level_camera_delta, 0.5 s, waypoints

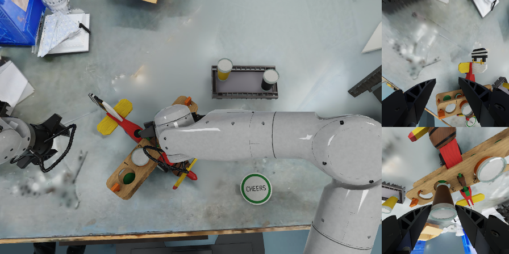R -76 810 319, -20 87 44, -93 -2 -38, 52. L -346 789 243, 10 96 24, 59 -26 77, 59. Camera 1026, 0 94 34, 100 0 0

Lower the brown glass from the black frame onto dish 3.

R500509500500500500459 L500500500500500500501
